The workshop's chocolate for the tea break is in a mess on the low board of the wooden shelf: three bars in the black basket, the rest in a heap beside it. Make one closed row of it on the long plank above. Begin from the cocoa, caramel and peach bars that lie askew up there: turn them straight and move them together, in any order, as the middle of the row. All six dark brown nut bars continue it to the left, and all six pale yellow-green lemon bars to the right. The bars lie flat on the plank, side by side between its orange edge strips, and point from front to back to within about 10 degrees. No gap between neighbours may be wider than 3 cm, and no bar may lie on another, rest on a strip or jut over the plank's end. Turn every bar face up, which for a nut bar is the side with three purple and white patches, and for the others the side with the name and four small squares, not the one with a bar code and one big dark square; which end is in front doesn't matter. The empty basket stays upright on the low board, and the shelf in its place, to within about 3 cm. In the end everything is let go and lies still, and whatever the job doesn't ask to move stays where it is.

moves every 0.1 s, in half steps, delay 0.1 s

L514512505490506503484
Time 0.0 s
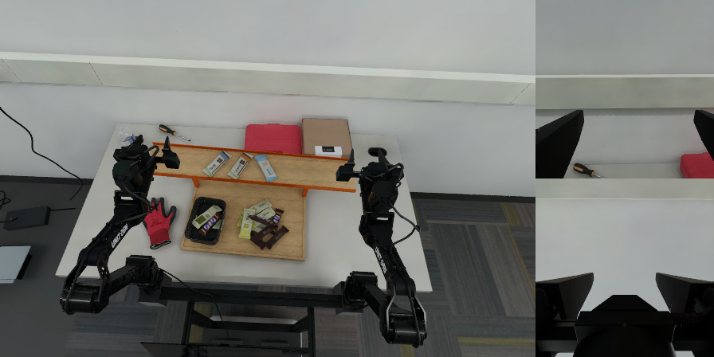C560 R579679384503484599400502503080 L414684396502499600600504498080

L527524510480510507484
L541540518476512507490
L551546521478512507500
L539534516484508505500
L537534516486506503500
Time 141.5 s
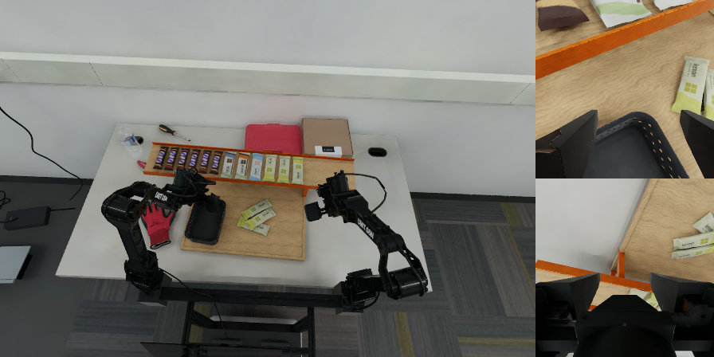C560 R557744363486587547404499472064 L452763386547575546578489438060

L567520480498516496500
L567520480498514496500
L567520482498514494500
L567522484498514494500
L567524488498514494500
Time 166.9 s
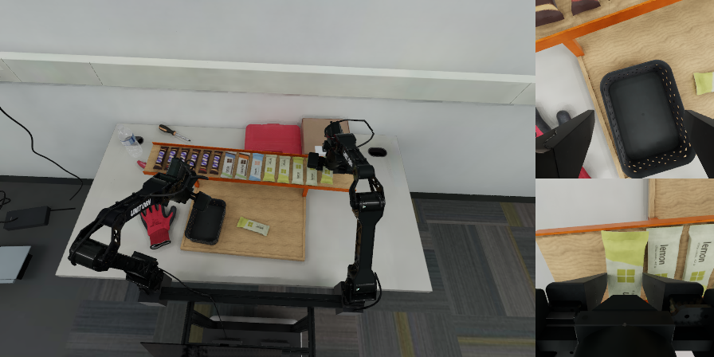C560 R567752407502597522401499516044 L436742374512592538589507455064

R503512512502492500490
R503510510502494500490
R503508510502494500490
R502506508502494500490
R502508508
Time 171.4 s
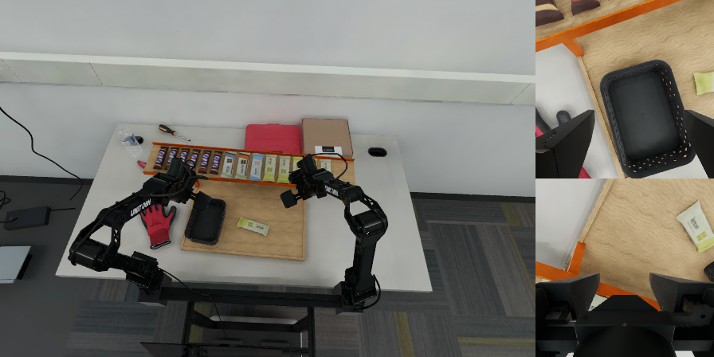C560 R533760381472591530414490450064 L436742374512592538589507455064

R436522472506474504500
R436522474506474506500
R438524474506474506500
R436526472506474506500
R438524474506476504500
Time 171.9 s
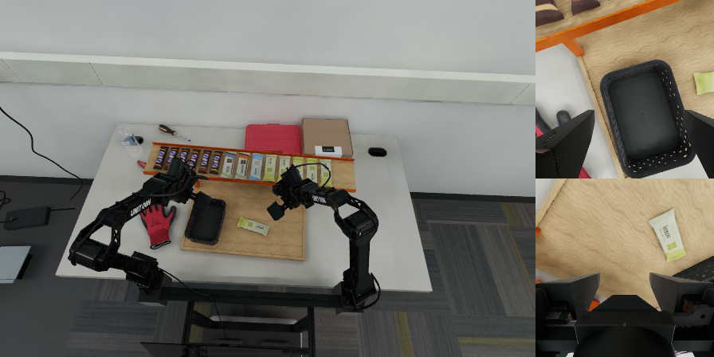C560 R517766375462588528428491431064 L436742374512592538589507455064

R438526476506474504500
R438528474506474504500
R438530476508474504500
R447530479508476505500
R455530483506478506500
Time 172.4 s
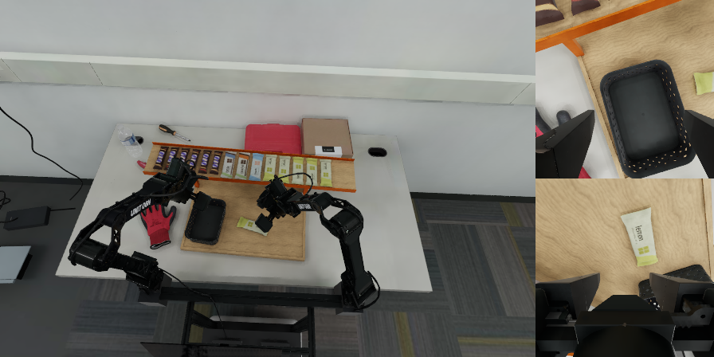C560 R502773368453585524445493417064 L436742374512592538589507455064

R465526486504482504500
R471522490504484502500
R480514493502490502500
R486514495504490502500
R490516495504488502500
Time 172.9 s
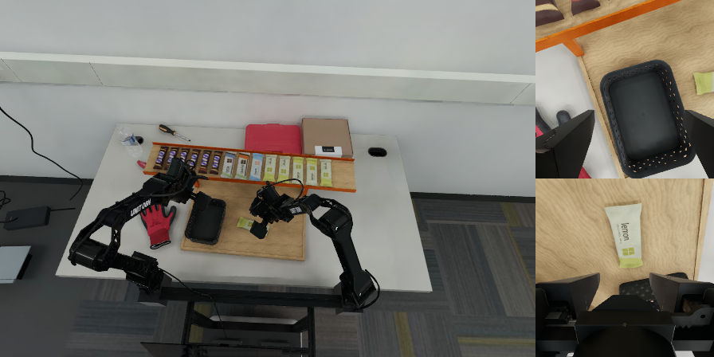C560 R494778365448583520458495410064 L436742374512592538589507455064

R492516496502488502500
R494512498502490502500
R494510498502492502500
R494510498502492502500
R496512498502492502500
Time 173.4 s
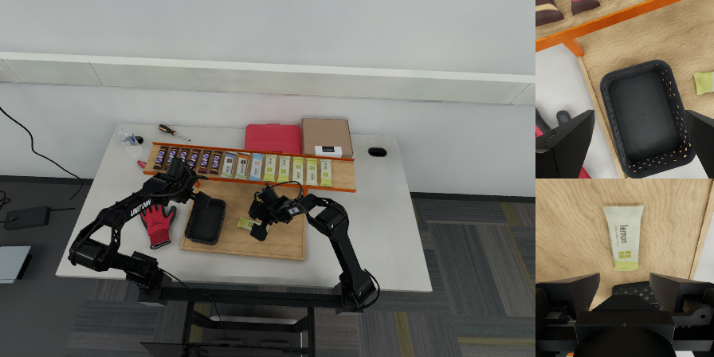C560 R493782364445582517466496406064 L436742374512592538589507455064

R496510498502492502500
R496504500
hold
hold
hold
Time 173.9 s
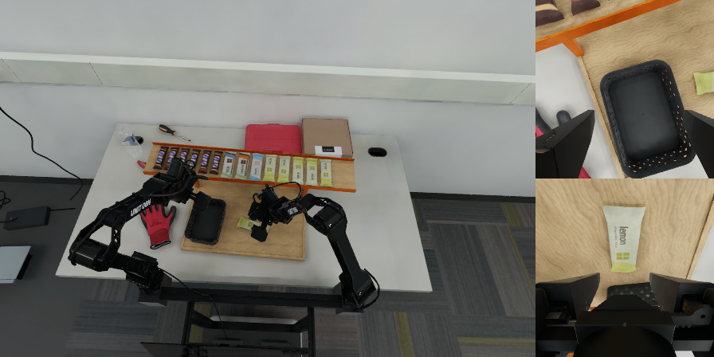C560 R492783364443581515470497405064 L436742374512592538589507455064

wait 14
R500526500
R498552498502500500500
R498554498
R498542500
R500532502
R500524504
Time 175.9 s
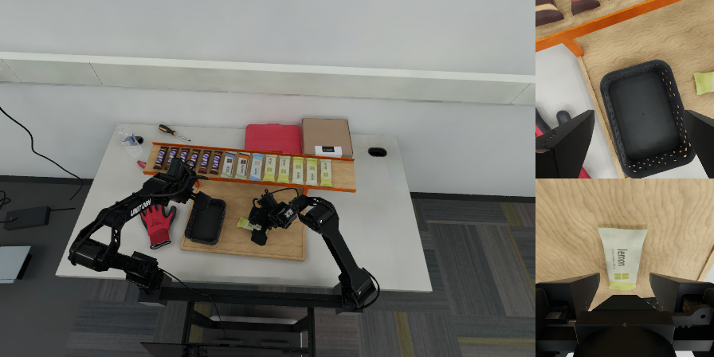C560 R492793363443581515471498404064 L436742374512592538589507455064

R498518502
R498512502
R500506502
hold
R500500502500502500465
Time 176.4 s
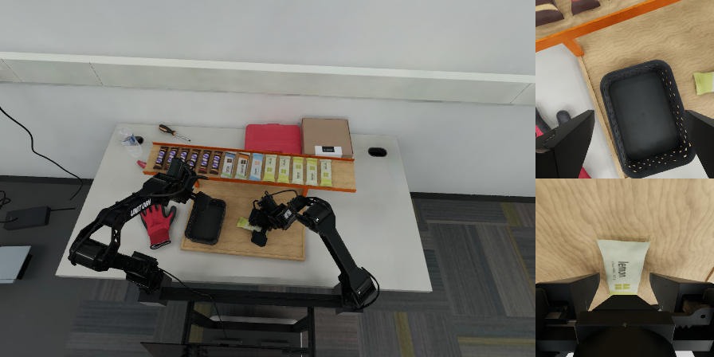C560 R492797363443581516470498405064 L436742374512592538589507455064

R500502500500500498465
R500502500500500500477
R500502500500500500487
R500500500500500500487
R500500500500500500487
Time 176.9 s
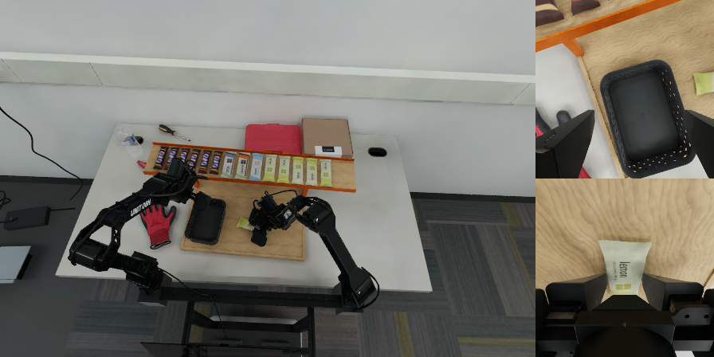C560 R492797364444581516470498405044 L436742374512592538589507455064

R500484500
R500466500500504500490
R510444501500516500490
R520428503500526500490
R546424505500532500490
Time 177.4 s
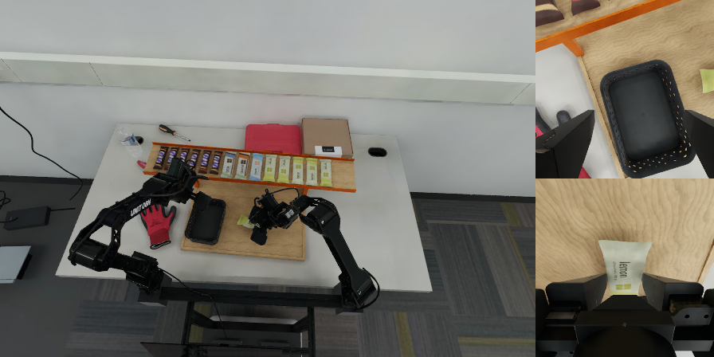C560 R493789364445581519464498407044 L436742374512592538589507455064

R565420510500532500490
R579426515500532500490
R583430517500532500490
R585436521500532500490
R590442525500532498490
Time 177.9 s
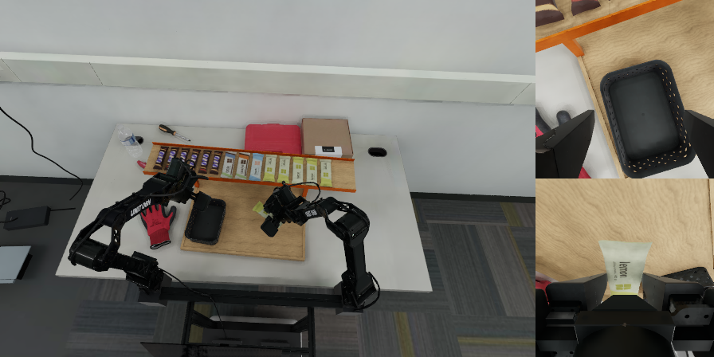C560 R510771367453581534440498420044 L436742374512592538589507455064

R578450525500526500490
R568460524500522500490
R561466522500520500490
R562468524500522500490
R564468526500522500490
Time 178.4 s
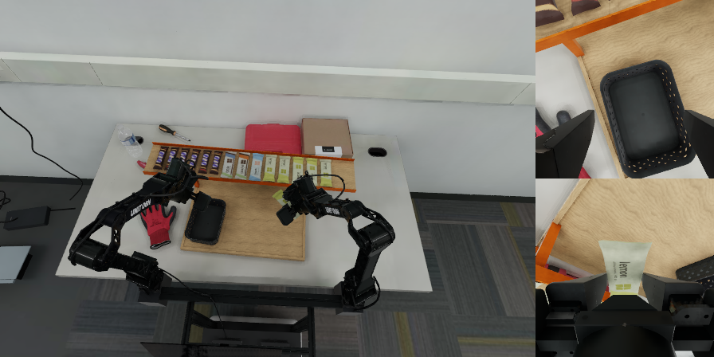C560 R528760374461582543424498435044 L436742374512592538589507455064

R562470526500522500490
R562470528502522500490
R562472530500522500490
R562474532500520500490
R562476534500520500490
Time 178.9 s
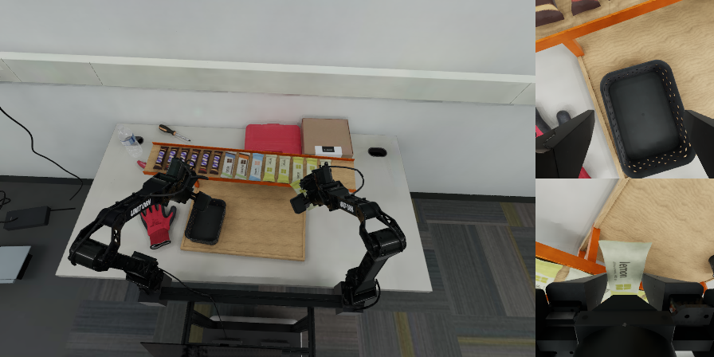C560 R543753381470582549413498451044 L436742374512592538589507455064

R564478536502520500490
R560480534502520500490
R560484538500520498490
R563486540500522498490
R563488540500522500490
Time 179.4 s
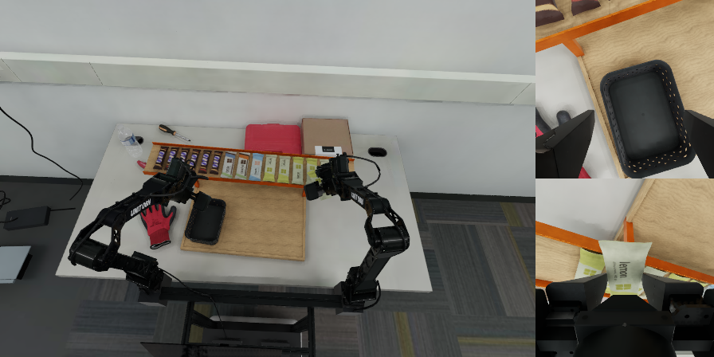C560 R559749390480582554406499467044 L436742374512592538589507455064

R559492542502522500490
R559496544500522500490
R557498545500520500490
R553506543500520500490
R542512537502518500490
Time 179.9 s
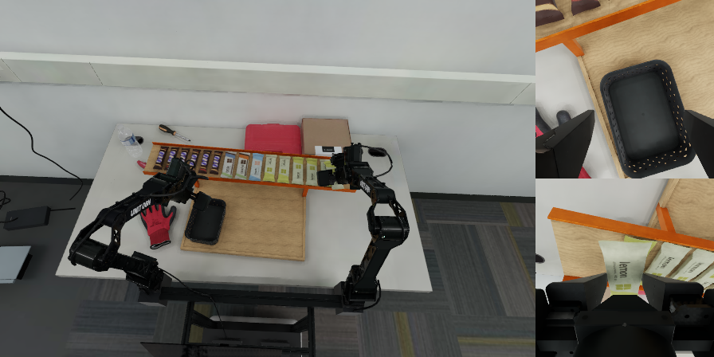C560 R572748400490582556401499483044 L436742374512592538589507455064

R534512532502516500490
R530508526500512500490
R517504519500508500490
R513508511500508500490
R508512507500510500490
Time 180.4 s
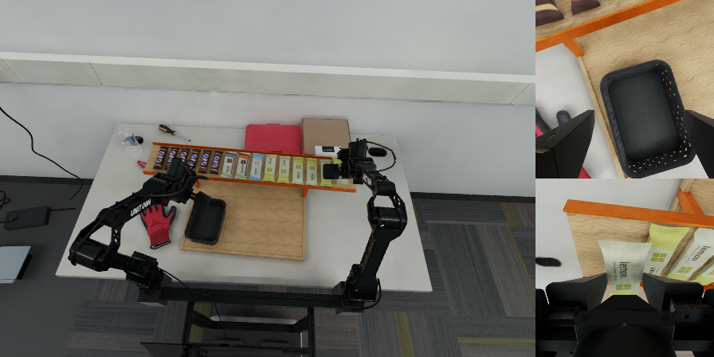C560 R580751407497582557400499496044 L436742374512592538589507455064

R508514507500510500490
R506510508502510500490
R504510506502508500490
R504508506500506500490
R504510504500506500490
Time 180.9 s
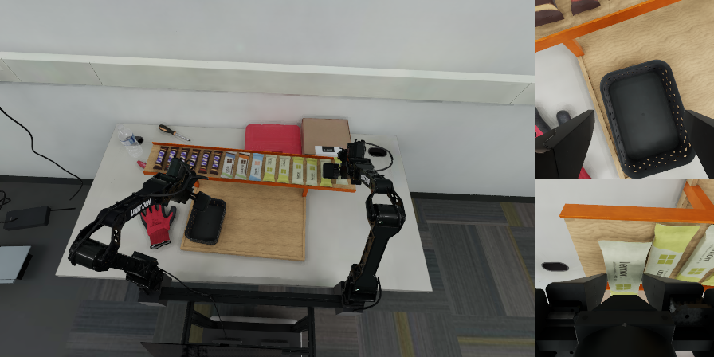C560 R582754409501582557400499503044 L436742374512592538589507455064

R506508506500506500490
R504504502
hold
hold
hold
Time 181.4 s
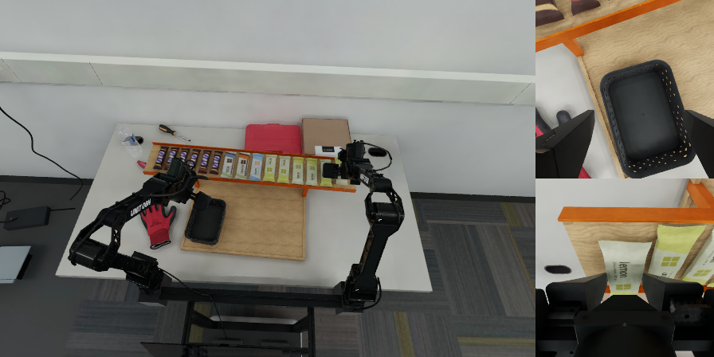C560 R583756409503582557400499506044 L436742374512592538589507455064

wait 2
R500512500502500502490
R500522500
R500526500
R500522498
R500516500
R500512500
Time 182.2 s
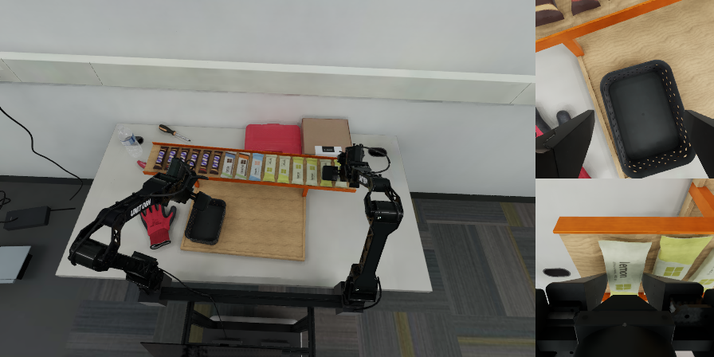C560 R583760409502582558400498506044 L436742374512592538589507455064

R500506500
R500504500
R500502500500500502514
R500500500500500502510
R500500500500500500507
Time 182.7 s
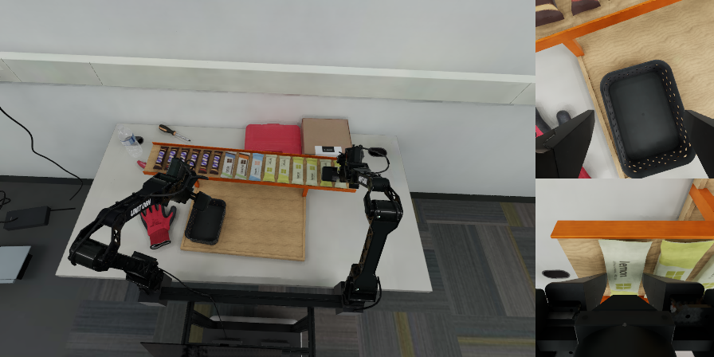C560 R583761409502582558400498506049 L436742374512592538589507455064

hold
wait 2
R500482500
R500466500
R499454484
R498454466
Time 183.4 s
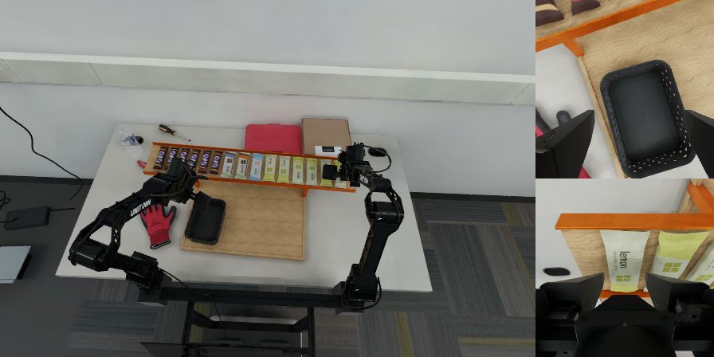C560 R583757409502582558400498506053 L436742374512592538589507455064

R496454466500500500512
R496456474500500500512
R499472486500500500508
R500494494
hold
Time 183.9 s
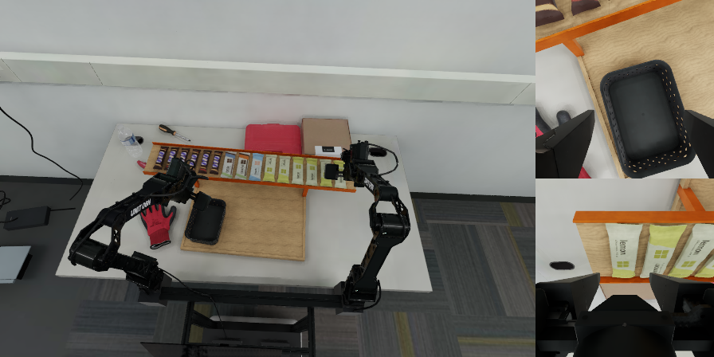C560 R582747403502581558400498506064 L436742374512592538589507455064

hold
hold
hold
hold
hold
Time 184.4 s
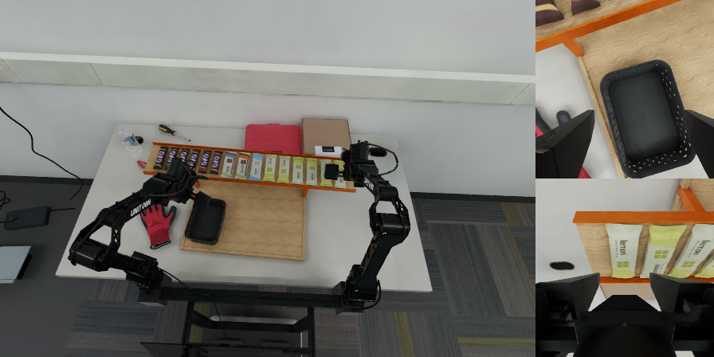C560 R582747403502581558400498506064 L436742374512592538589507455064

hold
hold
hold
hold
hold
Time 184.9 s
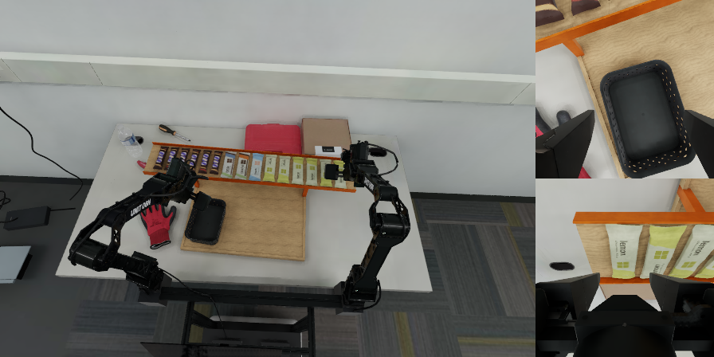C560 R582748403502582558400498506064 L436742374512592538589507455064

hold
hold
hold
hold
hold
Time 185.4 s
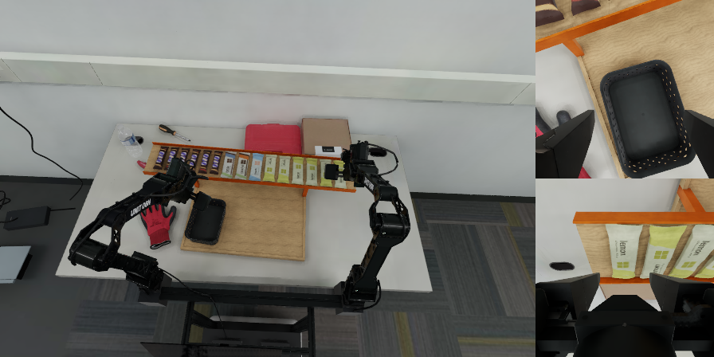C560 R582748403502582558400498506064 L436742374512592538589507455064

done
